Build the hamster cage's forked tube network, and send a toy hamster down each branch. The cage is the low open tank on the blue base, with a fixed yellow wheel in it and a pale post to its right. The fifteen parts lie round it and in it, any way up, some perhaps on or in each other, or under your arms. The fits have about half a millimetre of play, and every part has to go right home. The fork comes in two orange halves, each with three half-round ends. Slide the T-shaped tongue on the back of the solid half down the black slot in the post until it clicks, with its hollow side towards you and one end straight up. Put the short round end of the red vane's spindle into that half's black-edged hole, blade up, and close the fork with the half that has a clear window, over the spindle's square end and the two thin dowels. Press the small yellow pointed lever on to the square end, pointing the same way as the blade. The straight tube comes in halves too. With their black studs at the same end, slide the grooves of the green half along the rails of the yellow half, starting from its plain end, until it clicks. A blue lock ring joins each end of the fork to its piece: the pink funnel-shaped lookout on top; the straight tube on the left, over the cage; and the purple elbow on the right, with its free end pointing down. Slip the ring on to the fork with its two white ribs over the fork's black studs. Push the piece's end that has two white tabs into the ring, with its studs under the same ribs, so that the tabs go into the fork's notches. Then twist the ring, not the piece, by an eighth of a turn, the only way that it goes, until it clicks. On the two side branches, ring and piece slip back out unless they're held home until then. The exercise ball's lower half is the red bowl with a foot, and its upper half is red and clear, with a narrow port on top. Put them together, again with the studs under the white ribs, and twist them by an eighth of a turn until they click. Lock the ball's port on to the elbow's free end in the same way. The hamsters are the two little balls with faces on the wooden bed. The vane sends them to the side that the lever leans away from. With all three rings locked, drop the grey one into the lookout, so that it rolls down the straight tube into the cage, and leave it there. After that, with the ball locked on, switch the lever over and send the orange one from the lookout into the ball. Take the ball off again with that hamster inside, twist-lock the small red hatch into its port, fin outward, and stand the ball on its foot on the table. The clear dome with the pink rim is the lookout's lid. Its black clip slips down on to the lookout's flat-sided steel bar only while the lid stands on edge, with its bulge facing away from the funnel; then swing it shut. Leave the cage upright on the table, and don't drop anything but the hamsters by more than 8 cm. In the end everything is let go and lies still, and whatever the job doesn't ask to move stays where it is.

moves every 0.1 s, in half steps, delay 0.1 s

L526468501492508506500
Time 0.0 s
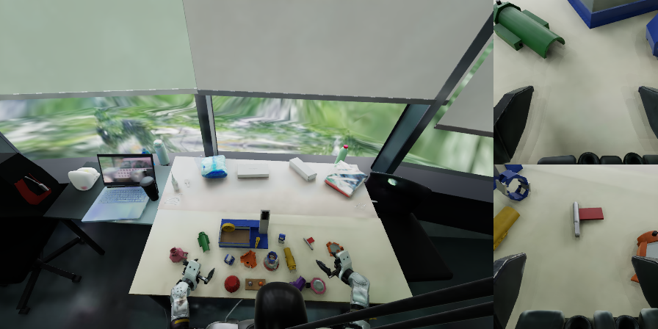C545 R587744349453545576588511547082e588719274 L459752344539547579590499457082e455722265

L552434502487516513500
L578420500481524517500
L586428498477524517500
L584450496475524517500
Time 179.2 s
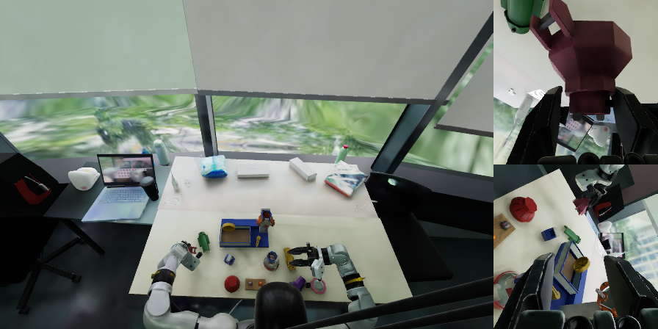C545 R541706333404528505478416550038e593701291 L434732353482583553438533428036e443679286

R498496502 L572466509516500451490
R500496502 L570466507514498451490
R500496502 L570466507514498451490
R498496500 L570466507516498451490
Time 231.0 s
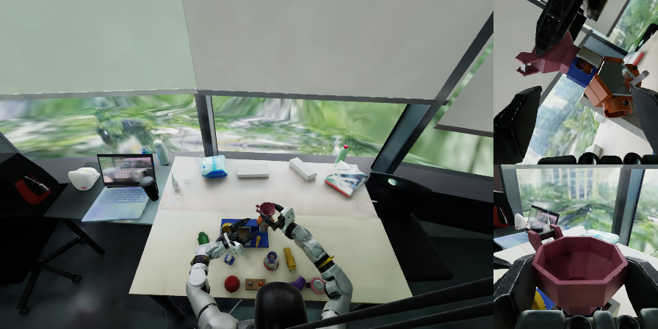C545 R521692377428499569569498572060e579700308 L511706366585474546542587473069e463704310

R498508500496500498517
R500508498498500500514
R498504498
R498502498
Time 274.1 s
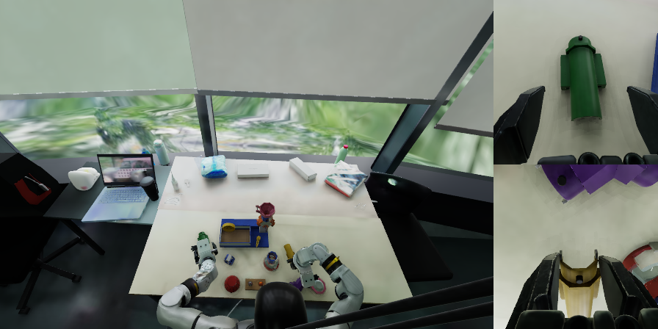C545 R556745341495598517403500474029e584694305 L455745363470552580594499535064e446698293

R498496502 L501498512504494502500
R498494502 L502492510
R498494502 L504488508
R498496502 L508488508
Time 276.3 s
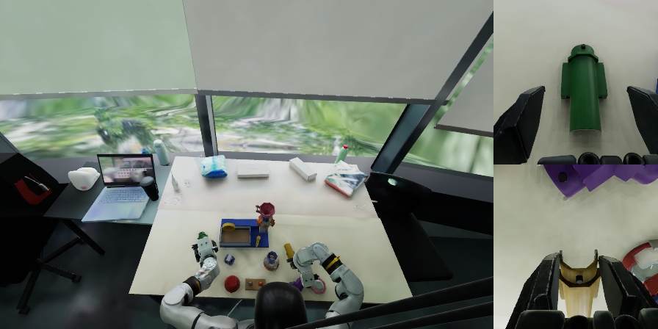C545 R556745341495598518403500474029e584693305 L455745365467550580592500539064e447701294

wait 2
L494518506500498498500
L491534514
L485540517
L482536511
L484526511
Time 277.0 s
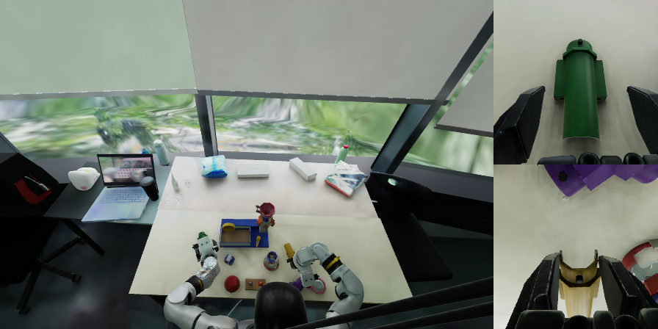C545 R556745341495598518403500474029e584693305 L454749368467550580592498539064e449703296

L486522511
L486518511496500500500
L488516511
L492514506e506516498
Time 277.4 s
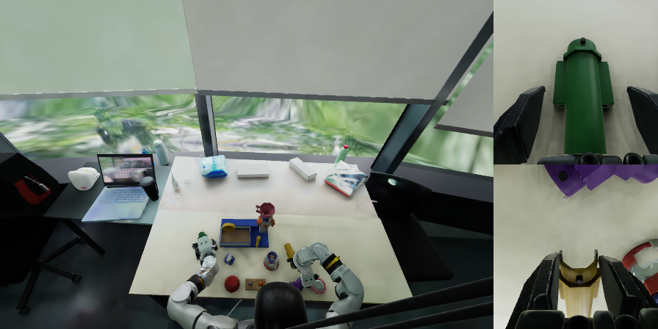C545 R556745341495598518403500474029e584693305 L453752370467550580592498539064e451706297

L492514504e508518496
L490508510
L491506512
L494508504
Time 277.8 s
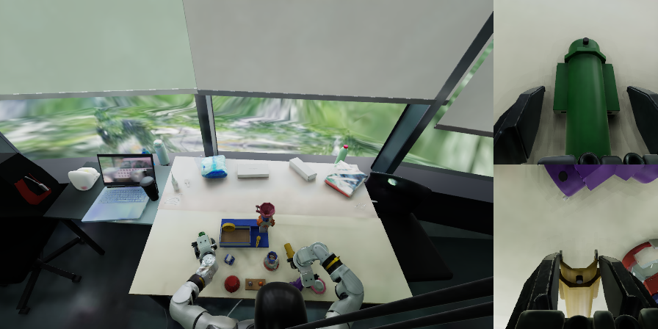C545 R556745341495598518403500474029e584693305 L452754372467551579592498539064e452708297

L496504500
L498504500
L500504500
L498504498
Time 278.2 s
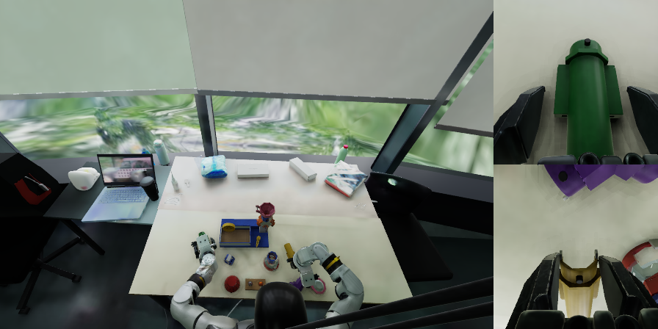C545 R556745341495598518403500474029e584693305 L451754372467551579592498540064e452708297

L500504498
hold
L500504498
L500504498
L500504498
L500504498
hold
L500504498
L498506498
L498506498
L498504498
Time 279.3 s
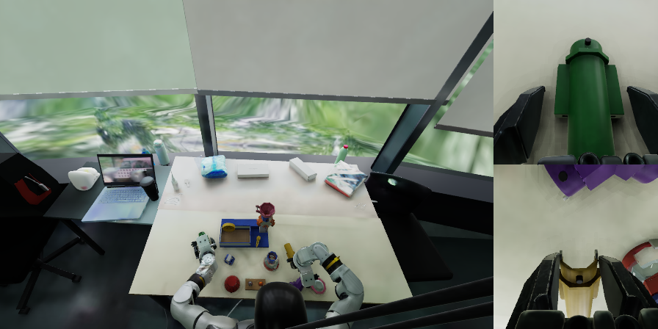C545 R556745341495598518403500474029e584693305 L451754372467551579592498539064e452708297

L500504496500500500460
L500504496500500500460
L500502498500500500460
L500502498500500500460
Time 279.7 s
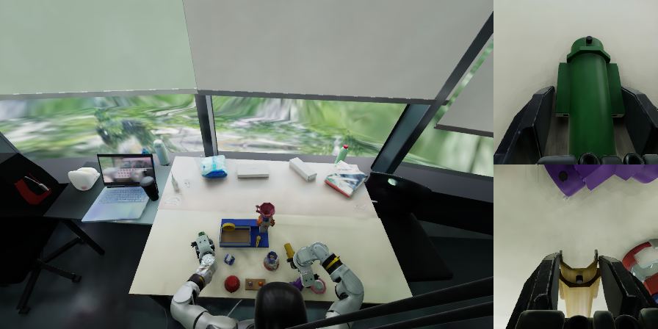C545 R556745341495598518403500474029e584693305 L451755372467551579592498539048e453708297

L500502498500500500460
L500502498500500500460
hold
hold
hold
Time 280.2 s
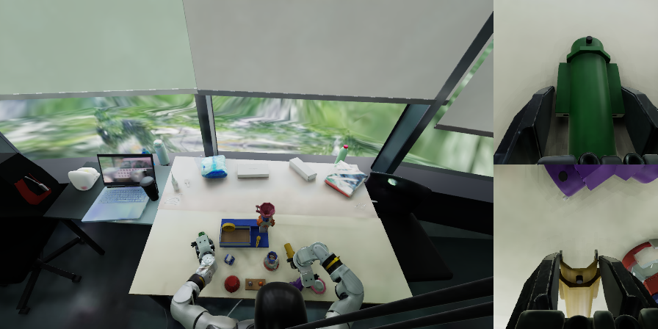C545 R556745341495598518403500474029e584693305 L451755372467551579592498539048e452708297

hold
R494480500495508514490
R488460503489516529490
R482450501486520539490
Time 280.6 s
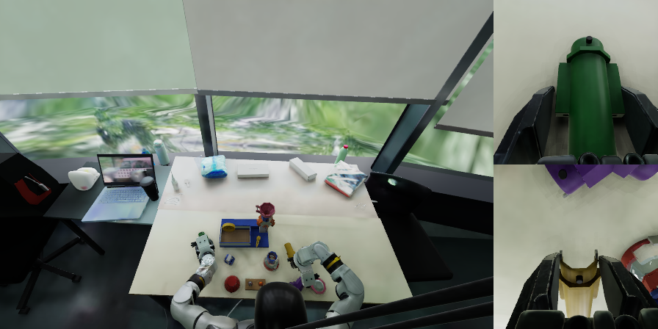C545 R556743342492598517403496477029e584692305 L451755372467551579592498540048e452708297

R480452499484520541490
R480456499484522541490
R480458499484522541490
R482464499482522541490
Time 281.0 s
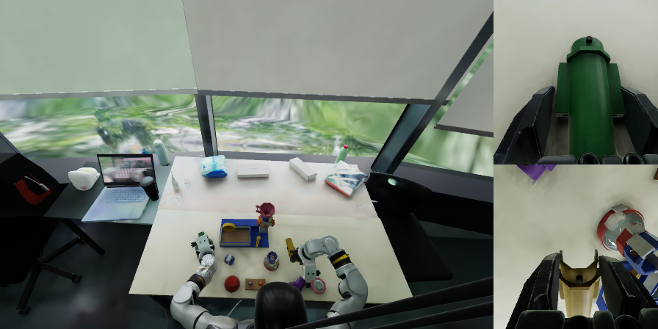C545 R553734343471595512404472491029e585689304 L451755372467551579592498540048e452708297

R482464499480522541490
R482464501478522539490
R484464499478522537490
R484468501476524537490
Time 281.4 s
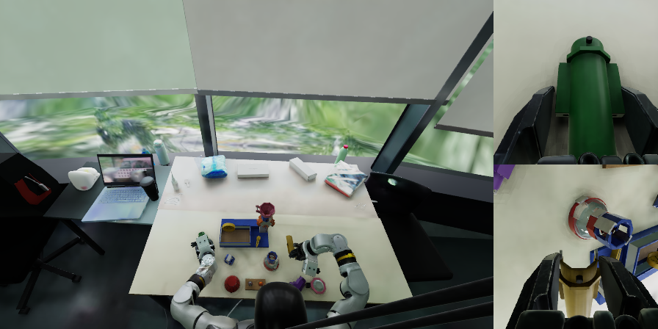C545 R550727343451587507413451508029e586687304 L451755372467551579592498539048e452708297

R484470501476524537490
R486468503476524535490
R484468503474524535490
R486468503474524535490
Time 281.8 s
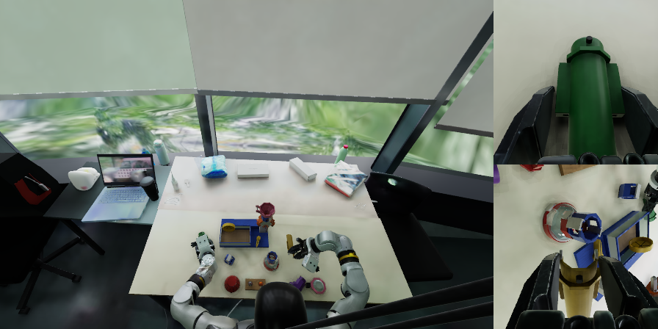C545 R547722343435576504428437528029e585686305 L451755372467551579592498539048e452708297

R486470505472524535490
R488472505472522533490
R486474503470522533490
R486476503467522532490
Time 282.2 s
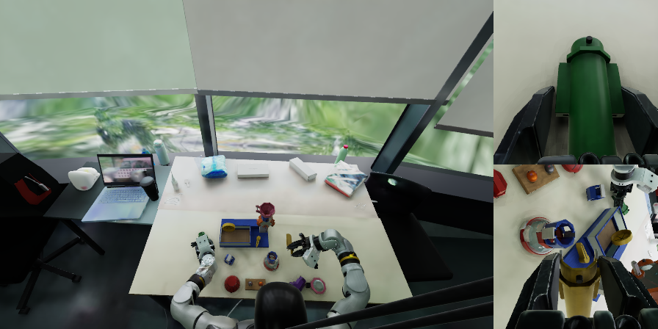C545 R545716344422562503446430547029e586687304 L451755372467551579592498539048e452708297

R486476501467520532490 Le502510494
R486478503467518530490 L502470500e490492490
R488480503469518527490 L502438500
R492486502477514521490 L506432502
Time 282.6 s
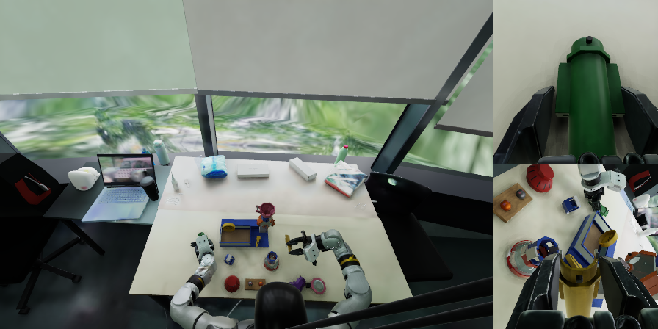C545 R542712344412548503465432565029e587688303 L451753371467552579592500539048e451708296

R490486502475514523490 L526438493507514488490
R488484503469514527490 L541446484511528479490
R488482503465516532490 L553448475515536473490
R488480505463516532490 L561448477517538471490
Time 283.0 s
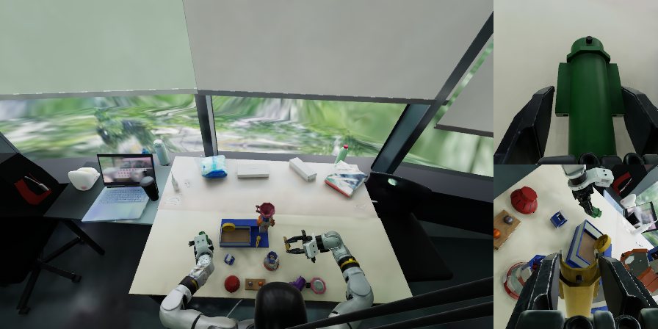C545 R540709345407536504480440577029e588689301 L454745367478553582595495529048e446701291

R486480505463516532490 L561448477519538471490
R486480505463514532490 L557448477519538473490e484480461
R486482505463512530490 L555448477517536473490e486482465
R486480505463512532490 L555440481519538473490
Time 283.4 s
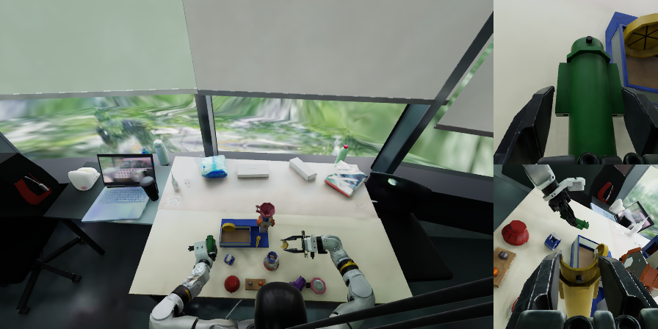C545 R538706345402520506496456590029e589690300 L463741360505551586597478507048e442696284

R488482505461510532490 L553436481521538475490
R488482505461510532490 L551446476519536473490
R486484505461508532490 L551446476517536473490
R484486503461506532490 L551448474517536473490
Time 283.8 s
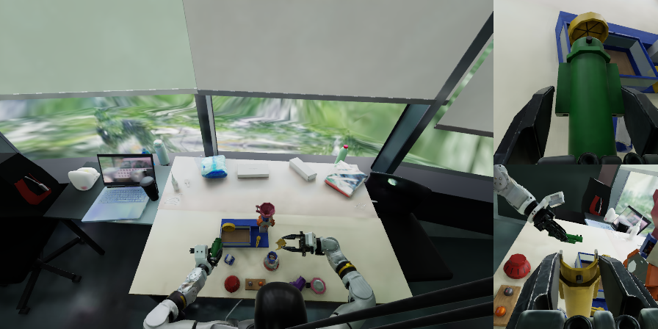C545 R535703346401504509508478597029e590691299 L472735354532542585592465483048e441692279

R486486505461504532490 L549450472517536473490
R484486503463502532490 L547452472517536473490
R484488503463502532490 L545450472515536473490e497504486
R484488503464500534490e498530494 L545452470515536473490e497510486
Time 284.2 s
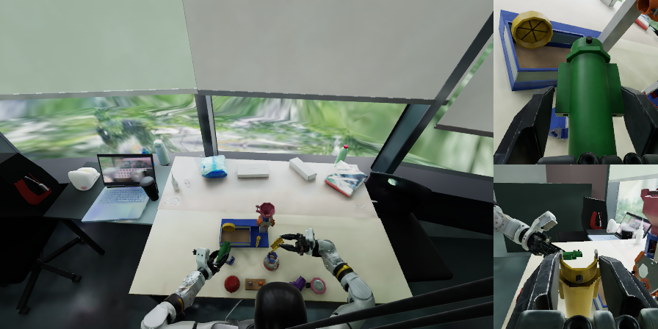C545 R533700346401489513513502599029e590693299 L481729348557530576579452460048e440689278

R484488503464498534490e496536494 L545450470517536475490
R484486503466498534490 L543450472519538477490
R486484503468498534490 L540458466515536477490
R486488503466496536490 L540462466513536477490
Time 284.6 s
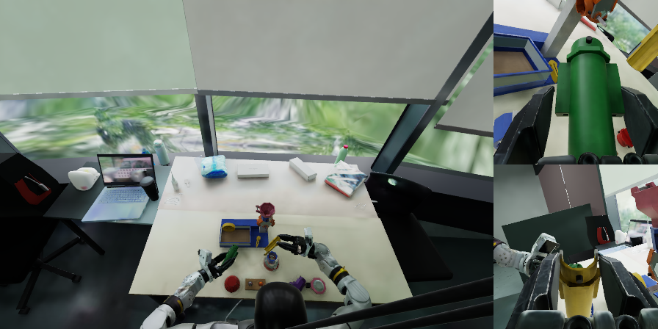C545 R530699347405474518511526596029e589698298 L490722341577514563559444441048e440691276

R486494503466494536490 L542462464513536477490
R486496503466494536490e484548495 L542462464513536477490
R492498500479496523490e488544491 L525478477507524486490e502528496
R494498502485496521490 L521480481507520488490e504530496
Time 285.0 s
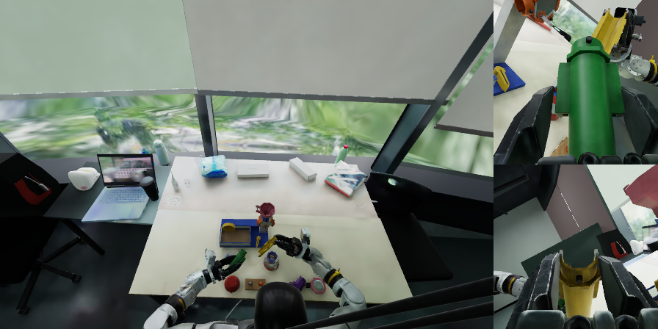C545 R528699348412459523501547588029e587703298 L498716334589499545536442427048e440694277

R492500502487494519490 L519476481509520488490
R490506500483494521490 L521474481511522487490
R496502500487496515490 L514480489508514492490
R498500498494498508490e490526490 L512486489506510494490
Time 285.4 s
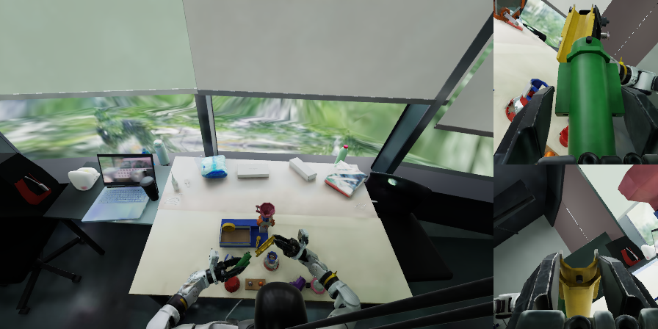C545 R527699348416452525494554584029e584708298 L502713331594491533522442421048e441699277

R498502496e489528488 L510486490504510494490
R498502496 L512484489506510492490
R498498496 L514484489506510492490e504518502
R496500496 L512484489506510492490
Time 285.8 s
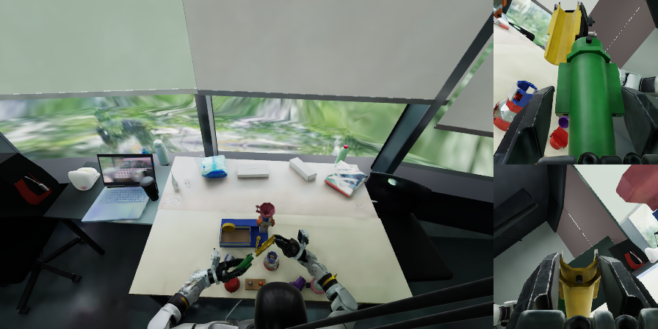C545 R527699349418449526492555583029e583711297 L504712329595487527515443419048e442700278

R496502496 L512482491506510492490
R494504494e490522492 L510484492506510492490
R496504494e490522492 L506488496506506494490
R496502496 L500492500
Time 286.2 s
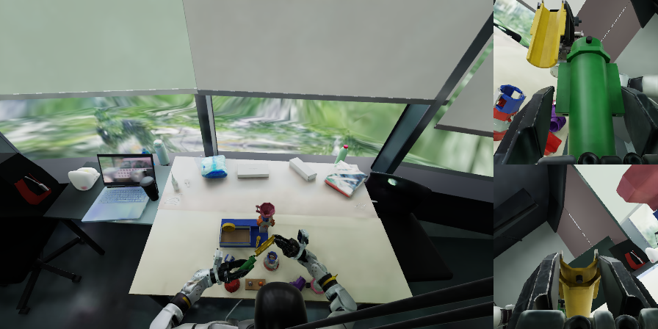C545 R527699348418449526491556583029e583712296 L506710327596483521508444418048e442702278

L498494502
R496502496 L498492502
R494502494 L498492502
R494502494 L498492502
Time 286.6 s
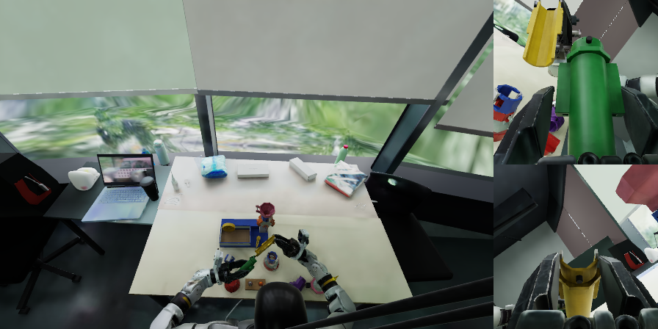C545 R528699349418449526492555583029e582714296 L506710326596483520507444417048e443703279

R494502494 L498494504
R494502494 L498494502
R494502494 L498494502
R496502494 L498494504
R498502496 L498494504
L498494502
L498494502
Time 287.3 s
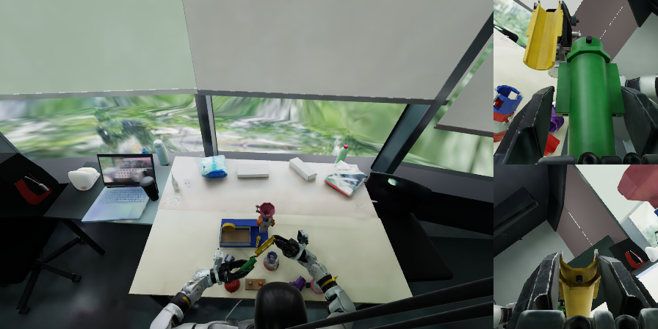C545 R527699348417450525491555583029e582714295 L506710327596482520507444417048e443703279

L498494502
L498494502
L498494502
L498496502
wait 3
L497506518
L495514530500498502490
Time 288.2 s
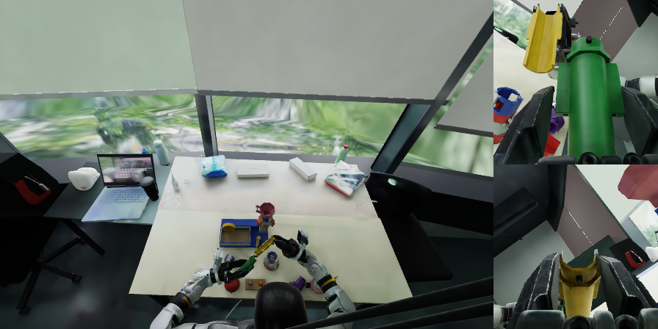C545 R527699348417450525491555583029e582714295 L506709327596482520507445417048e443703279

L496520534
L497520520494500504490
L499516516
L499514516
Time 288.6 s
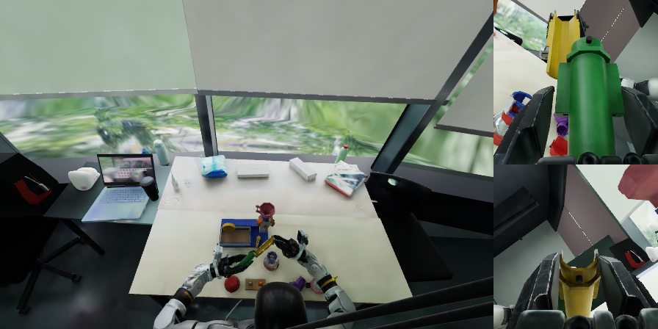C545 R527699348417449525491555583029e582714295 L505711332596482521508445417048e444705282

L499512518
L499512516
L499512514
L499510514
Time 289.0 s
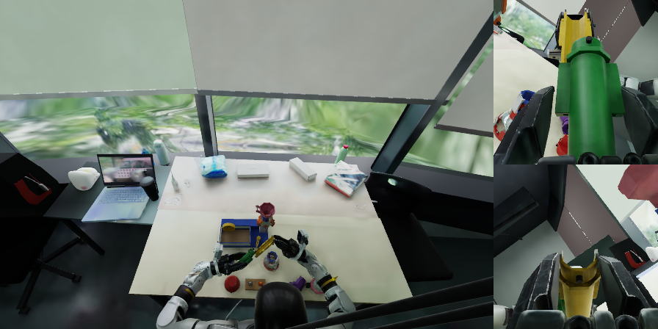C545 R527699348417449525491555583029e582714295 L505713335596483520508445417048e445706284

L499510514
L500508508
L502504504
L502502500
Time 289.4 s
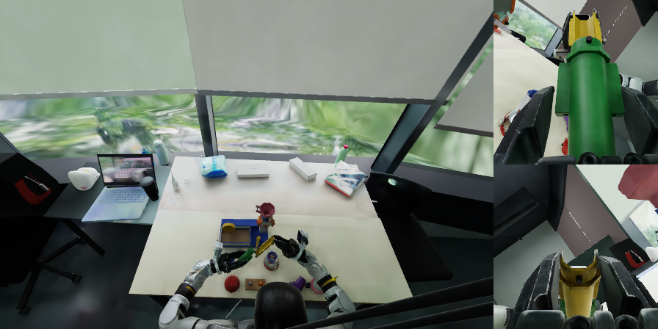C545 R527699348417449525491555583029e582714295 L505714337596483521508445417048e446707286

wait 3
L506504498
L510508496
L510506496
L510506496
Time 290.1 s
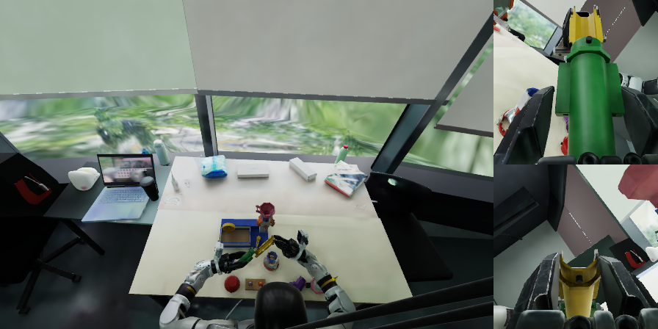C545 R527699348417449525491555583029e582714295 L505715336597484520508444417048e447708286

L512508493
L510506496
L506502498
L504500498
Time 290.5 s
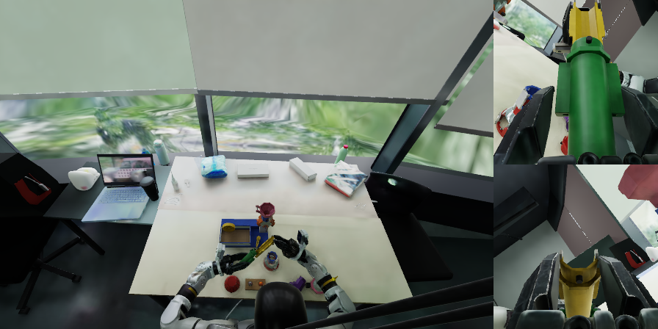C545 R527699348417449525491555583029e582714295 L507716336597484520508444417048e447709286

L504500498
hold
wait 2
L504498498
L506498500
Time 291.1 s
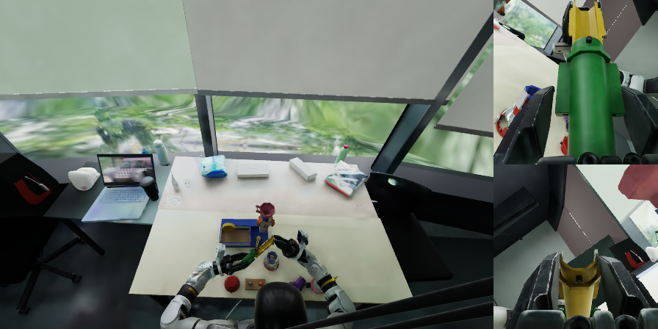C545 R527699348417449525491555583029e582714295 L507716336597484520508444417048e447709286

L504498500
hold
hold
hold
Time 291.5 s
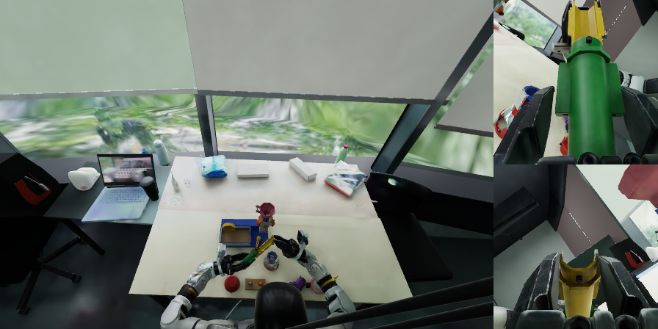C545 R527699348417449525491555583029e582714295 L508716336597484520508444417048e447709286

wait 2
L504496502
L506492506
L508492506
L510492506
L508494504
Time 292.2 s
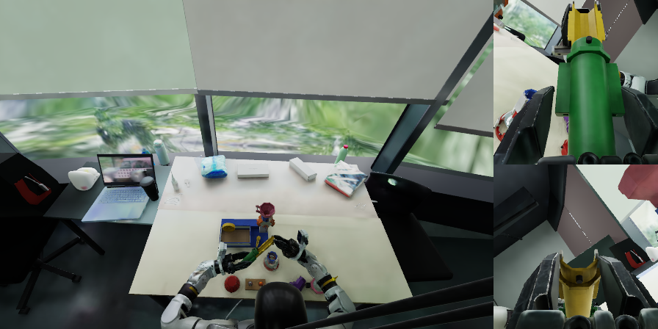C545 R527699348417449525491555583029e582714295 L509715336597484520508445417048e447709287

L504496502
hold
hold
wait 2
L508492504
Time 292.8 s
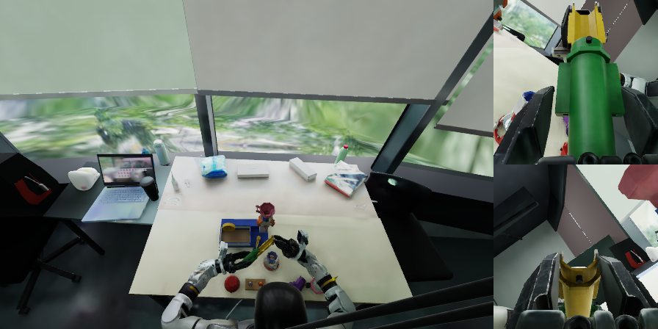C545 R527699348417449525491555583029e582714295 L509715337597484520508445417048e447709287

L516488509
L523484511
L523486511
L518490509
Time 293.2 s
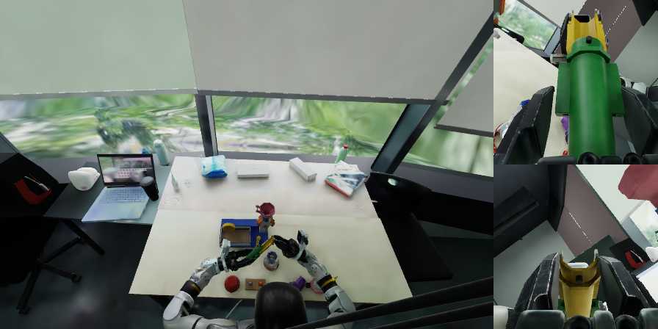C545 R527699348417449525491555583029e582714295 L512712338597484520508445417048e448709289

L514492507
L512492505
L512492505
L514490505
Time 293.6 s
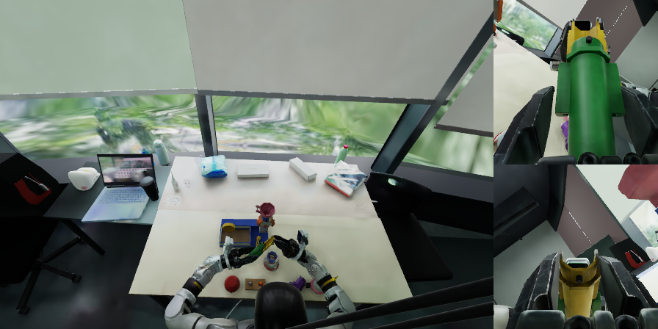C545 R527699348417449525491555583029e582714295 L515710340597484520508445417048e449709291

L516490507
L512492505
L506496504
hold
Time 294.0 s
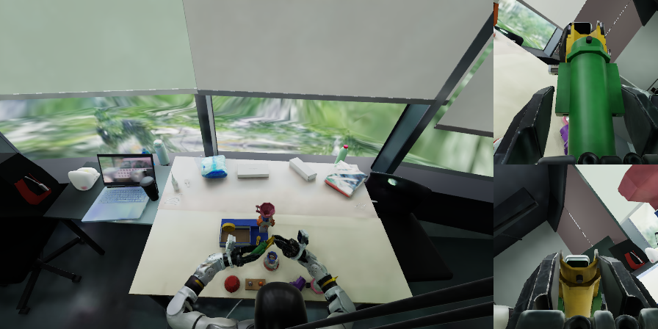C545 R527699348418449525492555583029e582714295 L517709341597484520508444417048e450709292

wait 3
L504494504
L510490508
L514488507
L514488507
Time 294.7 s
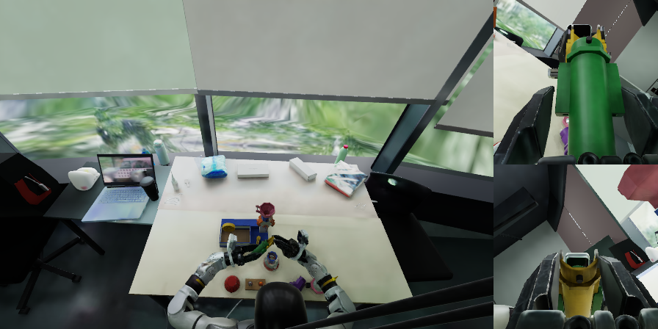C545 R527699348418449525491555583029e582714295 L518708342597484520508444417048e451709293

L508492506
L504496502
hold
hold
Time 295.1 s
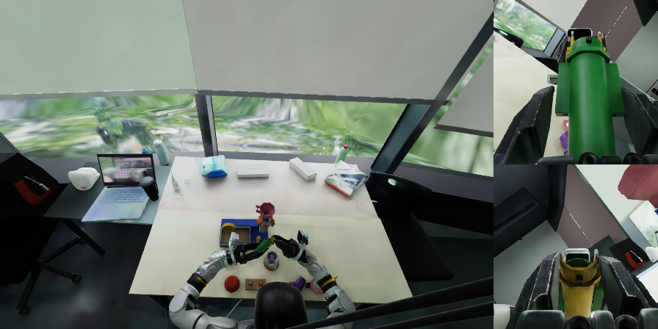C545 R527699348417449525491555583029e582714295 L519707342597484520508444417048e451709294

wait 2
R500498500500500500514 L500498500500498498490
hold
L504494502
R502500502500500500492 L508490506
R502500502500502500490e492512496 L512486509
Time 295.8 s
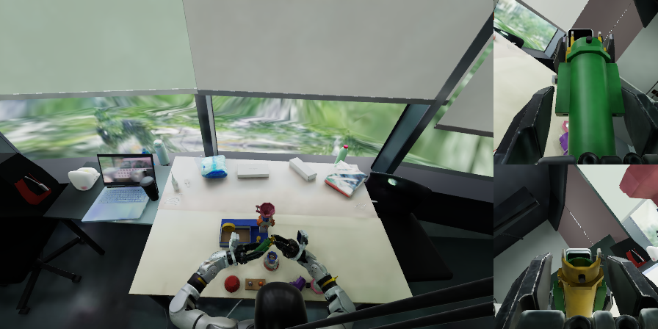C545 R527699348417449525491555583039e582714295 L520707343596484521508444418048e452710295

R502500502500502500494e490514496 L514486509
R502498504 L512490509
L510490508
L506494506
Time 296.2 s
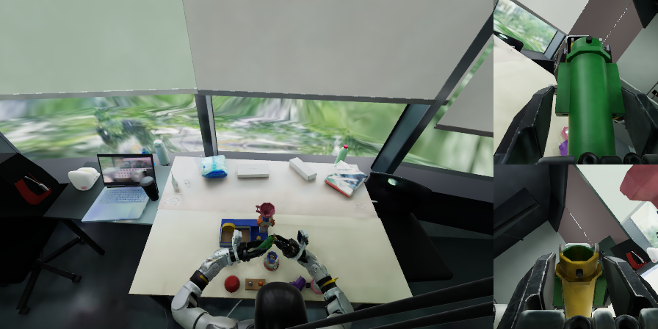C545 R527699348418449525491555583036e581716295 L523704344596483521508444417048e453710297

R500502502500500498506 L506496506
L508494506
Re492510498 L510492508
Re492510496 L510492506
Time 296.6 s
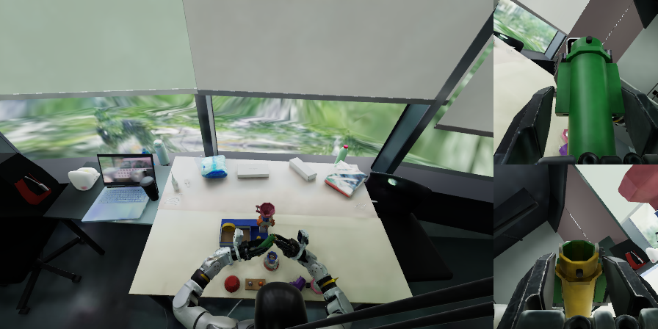C545 R527698348418449525491555583036e581716295 L524704345596483521509444417048e454709298

R496504498 L506494504
R494506496 L504496502
R492508496 L504498502
R492508496 L504498502
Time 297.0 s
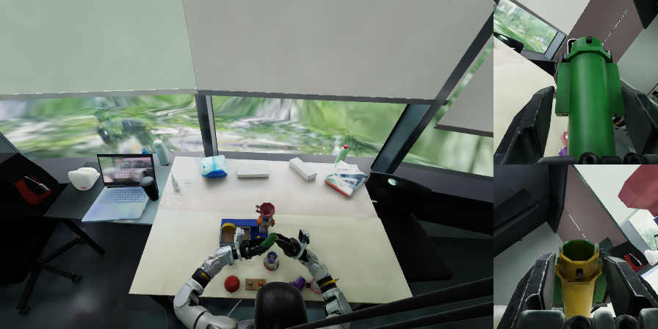C545 R528698349418449526492554584036e580717295 L525703346596483521509444418048e454709298

R492508494
R492506494
R492506494
R492506494 L502496500
R492506494 L502496500
R492506494 L502496500
R492506494498496498514 L502498500
R492506494498496498511 L502500500
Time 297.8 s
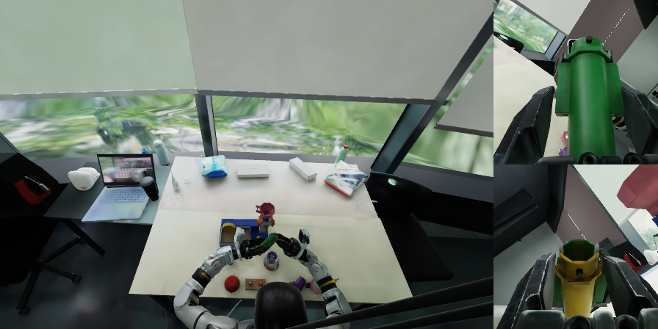C545 R528698349418449526492554584038e580717294 L525703346596484522509444418048e454709299

R506512492498498500505
R516516489 L500496498
R520518489 L500494498
R514514493 L498494500
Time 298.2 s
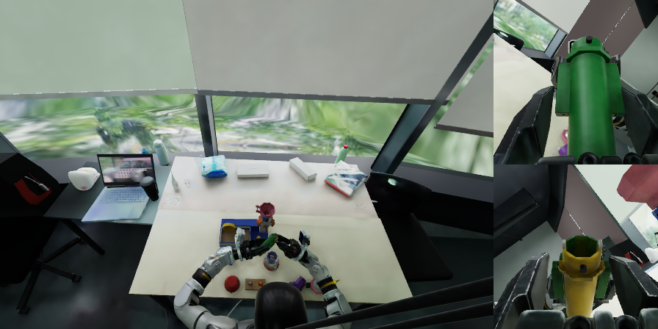C545 R529700347418449525491555583046e581717294 L525704346596484521509443418048e454710299

R516512497 L498494500
R518510497 L498494500
R520512497 L498494500
R520510497 L498494500
